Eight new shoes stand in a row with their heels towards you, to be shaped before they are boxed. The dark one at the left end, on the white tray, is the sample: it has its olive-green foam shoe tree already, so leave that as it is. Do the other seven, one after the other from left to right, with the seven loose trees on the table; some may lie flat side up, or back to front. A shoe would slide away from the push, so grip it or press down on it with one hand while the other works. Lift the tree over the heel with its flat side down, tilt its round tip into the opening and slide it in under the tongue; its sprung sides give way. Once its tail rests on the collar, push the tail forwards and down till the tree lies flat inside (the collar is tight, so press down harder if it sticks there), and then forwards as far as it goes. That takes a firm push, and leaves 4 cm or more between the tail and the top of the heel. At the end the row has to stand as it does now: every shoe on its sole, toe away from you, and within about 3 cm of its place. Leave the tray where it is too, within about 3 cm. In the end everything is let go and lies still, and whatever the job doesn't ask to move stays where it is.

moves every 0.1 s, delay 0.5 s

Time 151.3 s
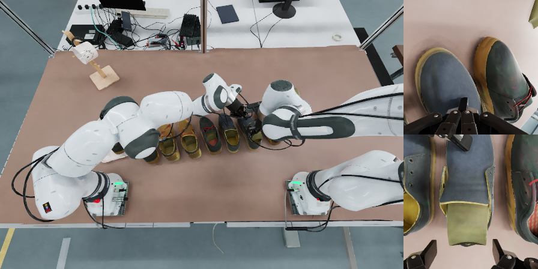C570 R572706320505599484597499524079e627562262 L566720354566571476574433507000e440623302

R508493493507500503460 L498511500
R508494495506500502460 L498511500
R507495496505500502460 L498511500
R506496496504500502460 L498511500
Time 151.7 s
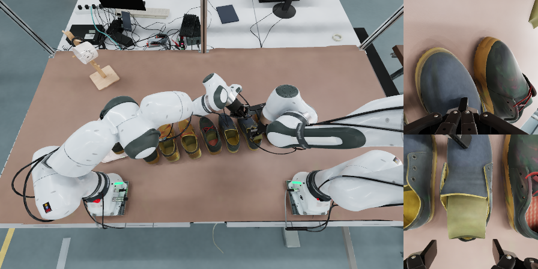C570 R573705319504599489597499524079e630562257 L566720354566571476574433507000e440623302

R505497497504500502461 L498511500
R505496497504500502475 L498511500
R503496497503500501489 L498511500
R501495498 L498511500
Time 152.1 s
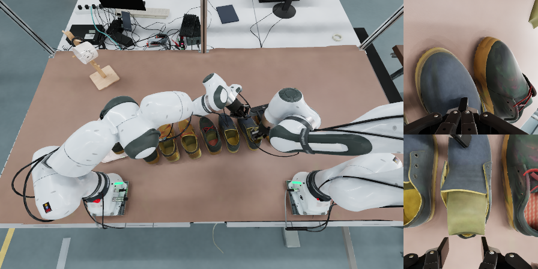C570 R573704317503600493597499524044e632562253 L566720354566571476574433507000e440623302

R499496500 L498511500
R498498501 L498511500
L498511500
R499502500 L498511500
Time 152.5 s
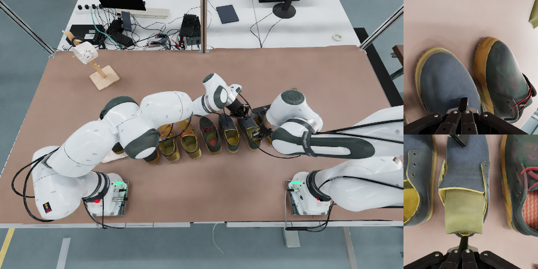C570 R575704317502600495597499525000e634562251 L566720354566571476574433507000e440623302

R499502500 L498511500
R499502500 L498511500
R499502500 L498510500
R499502500 L498511500
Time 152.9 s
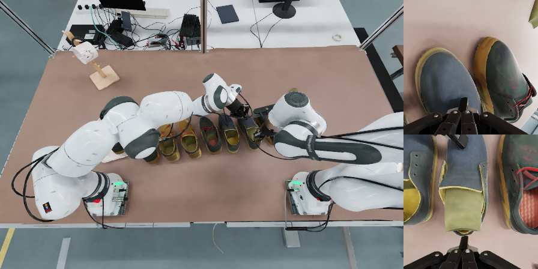C570 R575702316502600498597499525000e636563247 L566720354566571476574433507000e440623302

R499502500 L498511500
R499502500 L498511500
R498502500 L498511500
R498502500 L498511500
R498501501 L498511500
R498501501 L498511500
R497500502 L498511500
R498499502 L498511500
R499499502 L498511500
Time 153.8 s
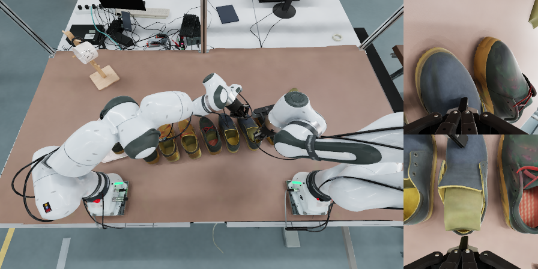C570 R575703316502600497597499525000e635563247 L566720354566571476574433507000e440623302

L498511500
L498511500
L498511500
L498511500
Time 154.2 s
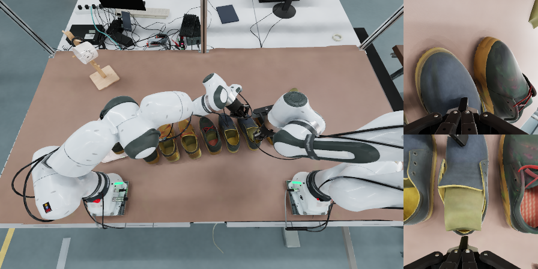C570 R575703316502600496597499524000e635563248 L566720354566571476574433507000e440623302

R500504501501500501500 L498511500
R500509503502500501500 L498511500
R499516506504500501500 L498511500
R499522509506500502500 L498511500
R500526510506500501500 L498511500
R502528510507500501500 L498511500
R503527510507500500500 L498511500
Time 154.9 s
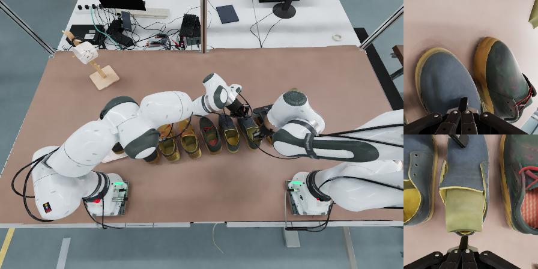C570 R575703316502600496597499524000e635563249 L566720354566571476574433507000e440623302

R503525511507499500500 L498510500
R503524509507499500500 L498511500
R502523508507499500500 L498511500
R503521504507499500500 L498511500
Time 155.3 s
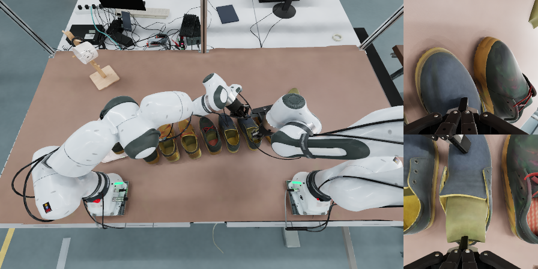C570 R573707319499600500597501523000e631562254 L566720354566571476574433507000e440623302

R502520501506499501500 L498511500
R501518499505498501500 L498510500
R502515498505498501500 L498510500
R501512497504499501500 L498511500
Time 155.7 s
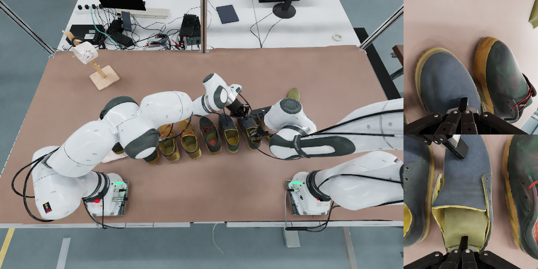C570 R573714322498600504597501523000e626563261 L566720354566571476574433507000e440623302

R500509496503499502500 L498511500
R499507496503499502500 L498511500
R499506496503498502500 L498510500
R499507496503498502500 L498511500
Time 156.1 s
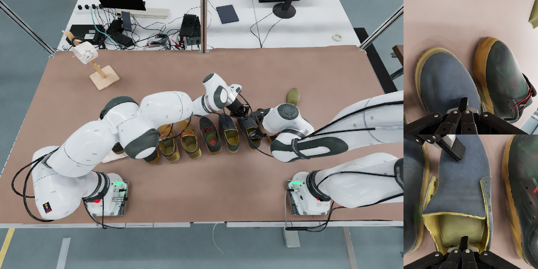C570 R574719324499600509597499523000e622563266 L566720354566571476574433507000e440623302

R499508495502498502500 L498511500
R498509495502499503500 L498511500
R498509495501499503500 L498511500
R497508497501499503500 L498511500
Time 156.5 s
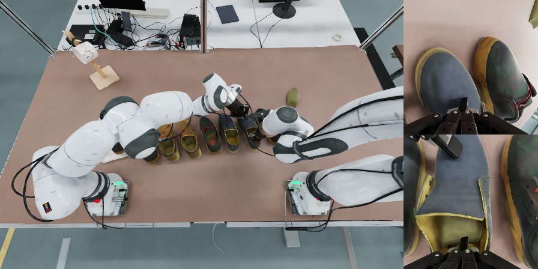C570 R574721324499599511597498523000e621564269 L566720354566571476574433507000e440623302

R496507499500499503500 L498511500
R495505501 L498511500
R494505503500499502500 L498510500
R493503508501499502500 L498511500
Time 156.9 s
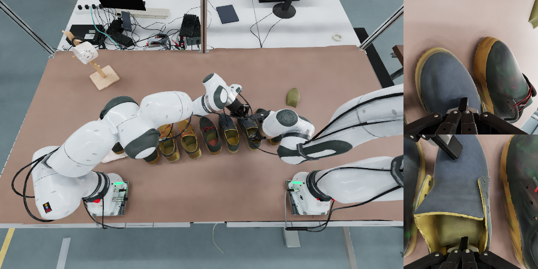C570 R574722325500599514597497523000e621564270 L566720354566571476574433507000e440623302

R492502513502499503500 L498511500
R491501517502499503500 L498511500
R490500517502499503500 L498511500
R490500513502499503500 L498511500
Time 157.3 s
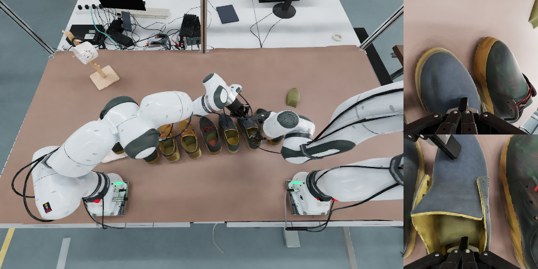C570 R575722325499599516597498523000e621564273 L566720354566571476574433507000e440623302

R491499510501498503500 L498511500
R493499508501498502500 L498511500
R494498508502498502500 L498511500
R494498507502497502500 L498510500
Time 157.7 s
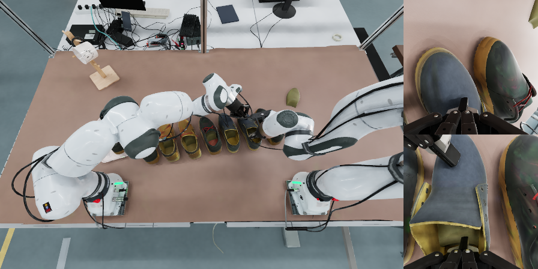C570 R574723328498598518597498523000e621565275 L566720354566571476574433507000e440623302

R495498507501498502500 L498510500
R496498506 L498511500
R496498505 L498511500
R496499503 L498511500
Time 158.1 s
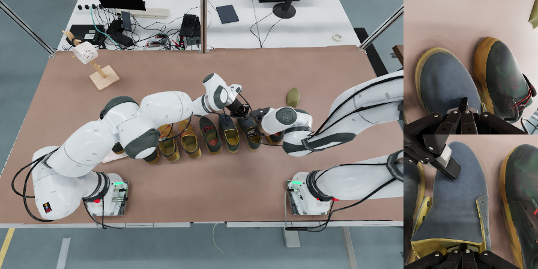C570 R573722332497598519598498522000e621565278 L566720354566571476574433507000e440623302

R496499502 L498511500
R496499501 L498510500
R496499501 L498511500
R496499501 L498511500
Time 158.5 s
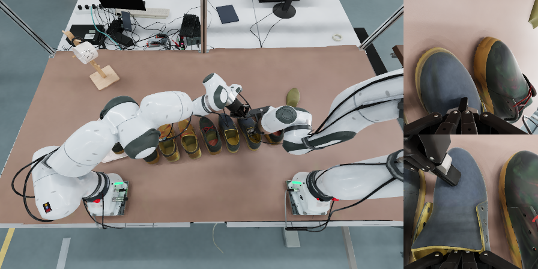C570 R573722334497598520598499522000e622565279 L566720354566571476574433507000e440623302

R496499500 L498511500
R496500500 L498510500
R496500500 L498510499
R497500499 L498510499
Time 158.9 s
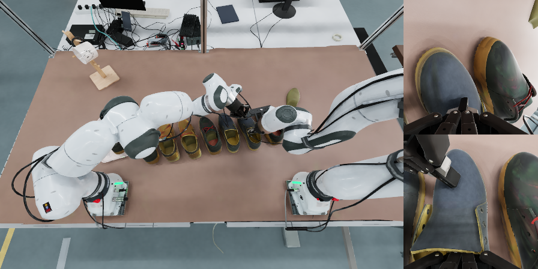C570 R573722334497598520598499522000e622566279 L566720354566571476574433507000e440623302

R497500499 L498510499
R497500499 L498510499
R497500499 L498510499
R497500499 L498510499
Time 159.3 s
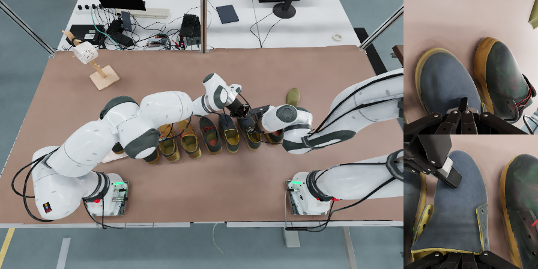C570 R573722334496598520597499523000e622566279 L566720354566571476574433507000e440623302

R497500499 L498510499
R497500499 L498510499
R498500499 L498510499
L498510499
L498510499
L498510499
L498510499
R500500497 L498510499
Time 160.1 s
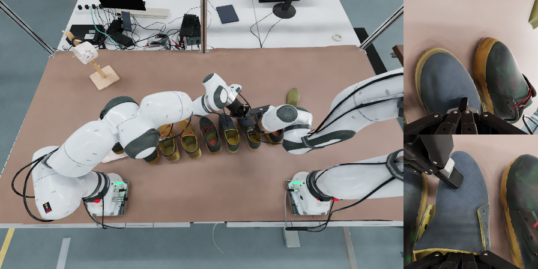C570 R572722334495598520597500524000e622566279 L566720354566571476574433507000e440623302

R500499494 L498510499
R501496492 L498510499
R501493489499500499500 L498510499
R501490487 L497510499
R500500500500500500500 L500500500500500500500
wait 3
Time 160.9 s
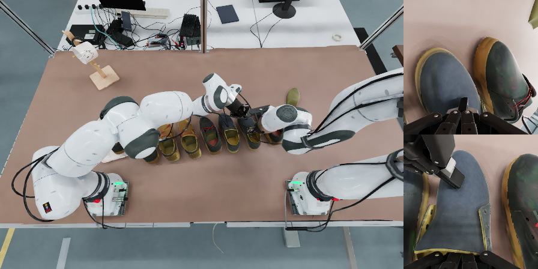C570 R572722334495598519597500523000e622566279 L566720354566571476574433507000e440623302

hold
hold
hold
hold
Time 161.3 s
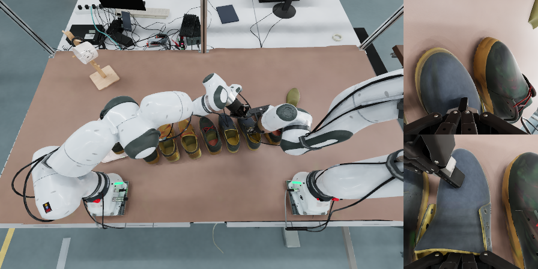C570 R572722334495598518597501524000e621566279 L566720354566571476574433507000e440623302

hold
hold
hold
hold
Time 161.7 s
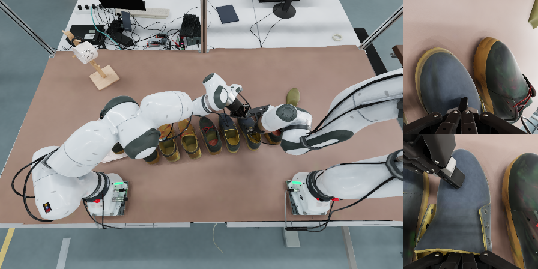C570 R572722334495598519597501524000e622566279 L566720354566571476574433507000e440623302

hold
R500500498
R500500497
R500499494
R501499492
R501499489
R501498487
R502498484
R502497482
R502496482
R502494482
R503493482499499499500
R504492482
R505491483
R507491484
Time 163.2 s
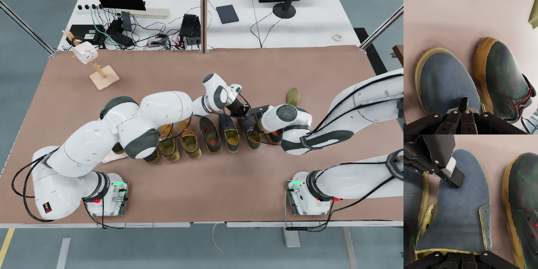C570 R572722334495598519597501523000e621566279 L566720354566571476574433507000e440623302

R510491486
R513490488500499497500
R517485490499499496500 L500497500
R518480491499499496500 L500495500
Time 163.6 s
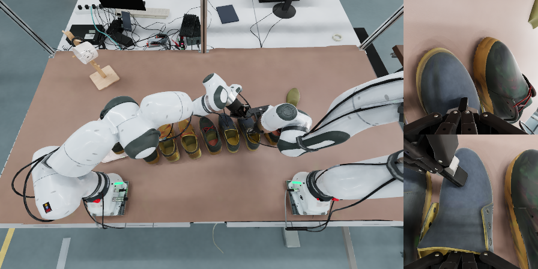C570 R570721333494598517598502522000e621565277 L566720354566571476574433507000e440623302

R517475491499499496500 L499485501
R516472491499499496500 L498475502
R515466490497499496500 L506460505504497498500
R514462489495500496500 L513447507507494496500
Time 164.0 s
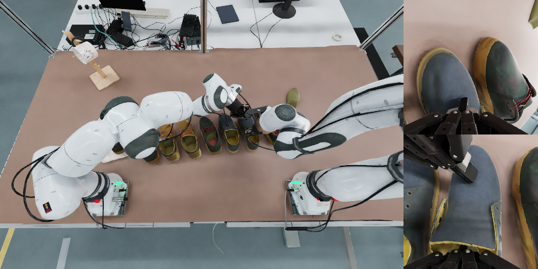C570 R568721331493599515597503523000e620565275 L566720354566571476574433507000e440623302

R517448493491500496500 L526446509517487491500
R520436495489499497500 L536450508524481487500
R532438507491501499500 L532465501523482487500
R541446516494502501500 L524479495520485490500
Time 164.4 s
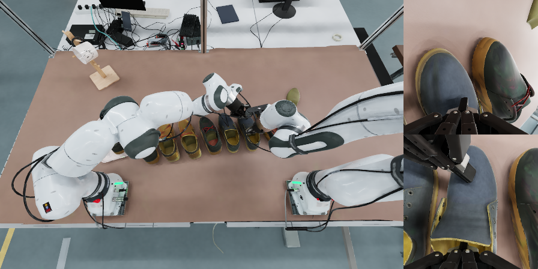C570 R569717331496599512597501523000e621564269 L567718355567571476574433507000e440623301

R552469524498506502500 L510490497512492495500
R560489529500510502500 L502494504506496497500
R566506534501512501540 L499494509503499498500
R568516537502513501540 L499492510
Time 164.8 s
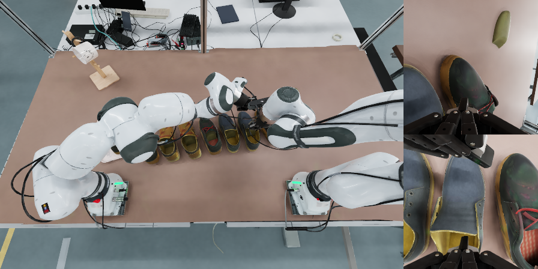C570 R573705333502600505597497523000e627562260 L576703360576565499565424504000e441619297

R567523539503514501540 L500491507
R566528540503514500540 L502492504
R564529541502514500540 L502493502
R562528543502514500540 L502495500
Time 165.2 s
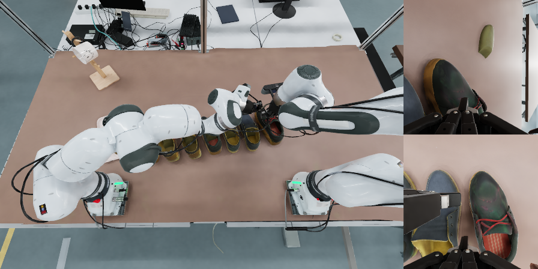C570 R585695342501600504599499516000e632562254 L581701357579560514560420501000e444620291

R561526547502514500540 L500497500
R561525549502514500528 L500499499
R560526548503514500516
R559528548503514500500
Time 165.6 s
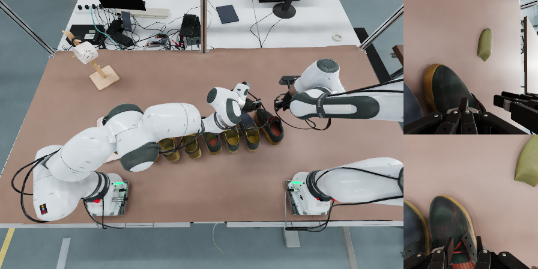C570 R607699357502600509600499499036e632562260 L580701359579559515560420500000e444620292

R550538541502511500500
R542546535501510500500
R527545524500506501500
R517540516500503501500
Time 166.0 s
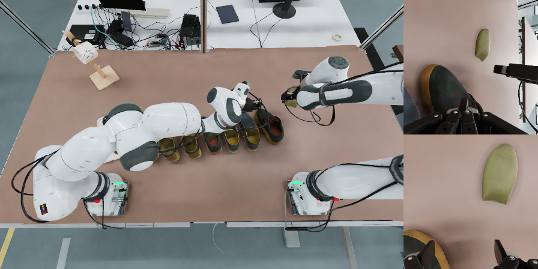C570 R627706371503599513598499482084e632564276 L581699359580558515559419499000e444620292

R507524508
R500509503
R497498499
R496492497
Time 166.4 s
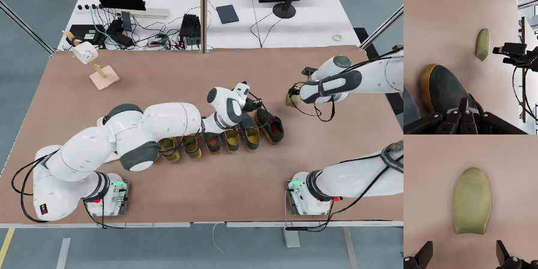C570 R646717385507598516595499468088e634570294 L581699359580558515559419499000e444620292

R496491495
R496492494
R496492494
R496492494
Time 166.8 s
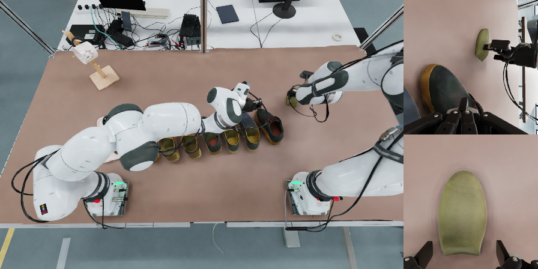C570 R650728389508598516594498466088e635577305 L581699359580558515559419499000e444620292

R497493493
R498495492
R498497492
R499499494
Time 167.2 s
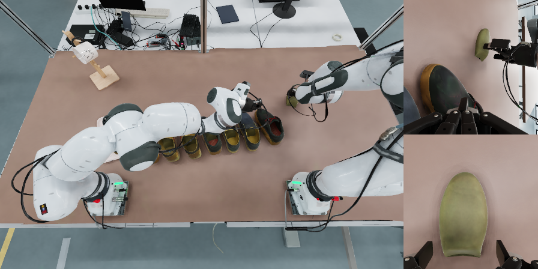C570 R650728390507598516594499466088e635577306 L581699359580558515559419499000e444620292

R499501497
hold
hold
R500501502
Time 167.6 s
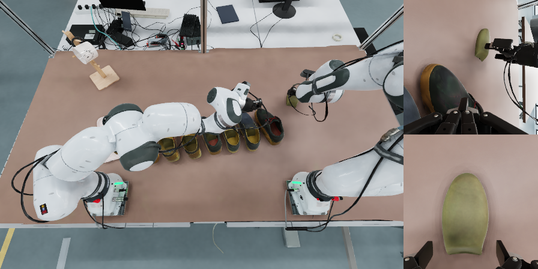C570 R649726389506598517594500466088e635576304 L581699359580558515559419499000e444620292

R501501502
R501501502
R502501502
R502501502
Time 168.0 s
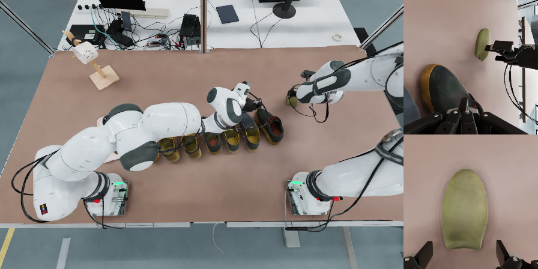C570 R649725388506599516594500466088e635575303 L581699359580558515559419499000e444620292

R502501502
R501501502
R501501502
R501501502
R501506503
R500511504
R500520506500501500500
R500529508
R500532510500502500500
R500531511
R499524511
R498516510
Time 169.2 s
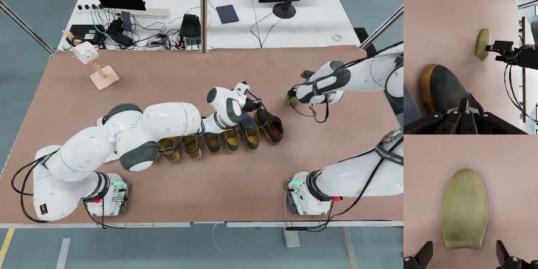C570 R649726388506599516594500466088e635575303 L581699359580558515559419500000e444620292

R497509509
R496505508
R496504507
R497504505
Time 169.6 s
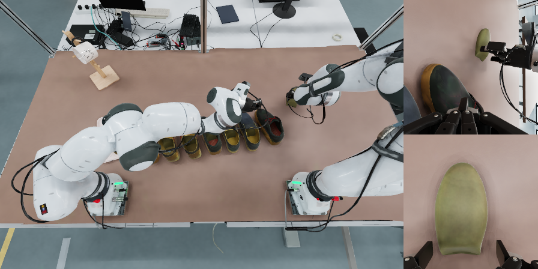C570 R649731388506599515594499465088e635578307 L581699359580558515559419500000e444620292

R498505503501501500460
R499504502501501500460
R500503501500501500460
R500501500500500500460
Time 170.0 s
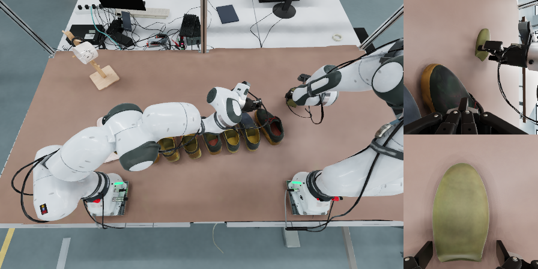C570 R649734389507599515594499465088e635580310 L581699359580558515559419500000e444620292

R500502498499500500460
R500502496499500500460
R500502496499500500460
R500502496499500500460
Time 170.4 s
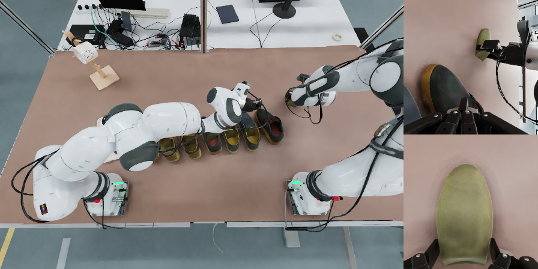C570 R649735390506599516593500465073e634581311 L581699359580558515559419500000e444620292

R500502496
R500502496
R500502496
R500502496
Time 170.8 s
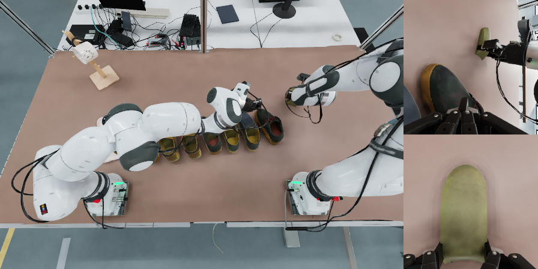C570 R649734391506598517593500464054e634581311 L581699359580558515559419500000e444620292

R500496496
R501490495
R500475490498499500490
R499459486497498500490
R494438477494494500490
R490419472492489500490
R483405466491484500490
R479399461490481499490
R476406457490480499490
R475416455490480499490
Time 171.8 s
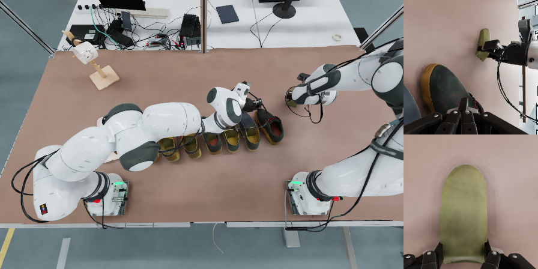C570 R648734390506599514593499464054e634580310 L581699359580558515559419500000e444620292

R474435446489480500490
R474450438489480499490
R474464432489480499490
R474471429489480499490
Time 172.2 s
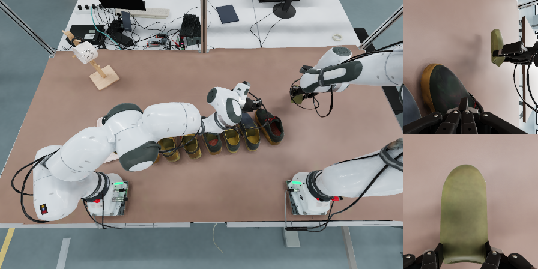C570 R644715383504600502597497474054e634570295 L581699359580558515559419500000e444620292

R474473425489480499490 L508503500
R473473423489479500490 L516507499
R472473421490479501490 L529515498
R471474421490480501490 L540523498
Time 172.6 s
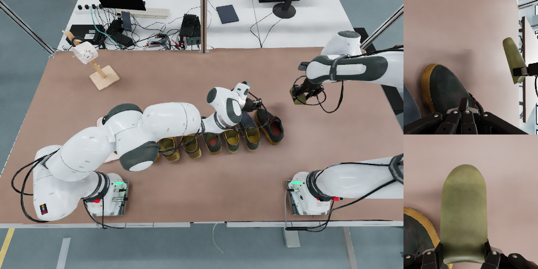C570 R633694366504599485600496494054e633564275 L581699359580558515559419500000e444620292

R473481425492483502490 L536530500
R476489430495486503490 L529533501
R483497444498491504490 L519527502
R490501456501494504490 L513518503
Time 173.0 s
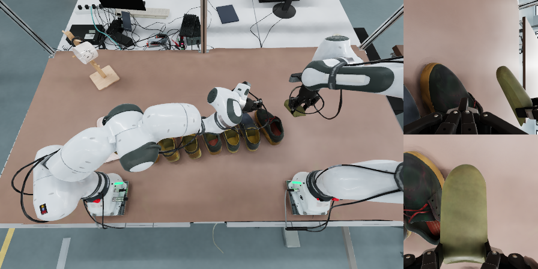C570 R623690345508595469599496513054e632562264 L582699358580559515559419500000e445621291

R496499473502497504490 L509507504
R498496486503498504490 L507501504
R498494495504499504490 L505499504
R497493499504499504490 L504501504
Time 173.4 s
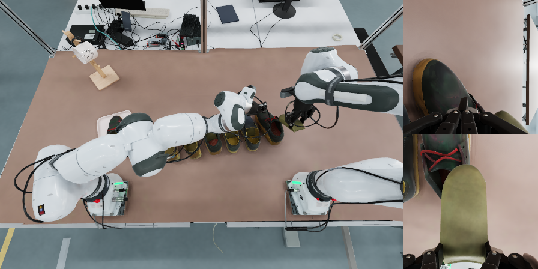C570 R614687323515590460596497529054e633562253 L589707357579560515560420501000e448634290

R497493500504499504490 L503502504
R497493500504499504490 L502504504
R498493500504499503490 L502504503
R499494500504499503490 L501503503
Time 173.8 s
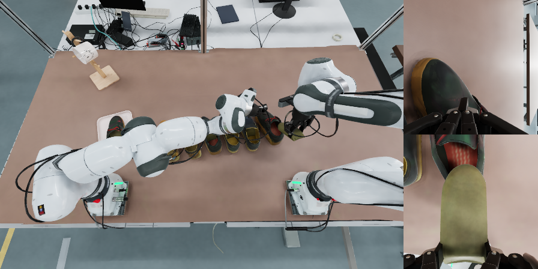C570 R612689315516589458595498532054e634563248 L591709357580559515559419500000e448640290

R499496500503499502490 L501502502
R499498500
hold
L500498499
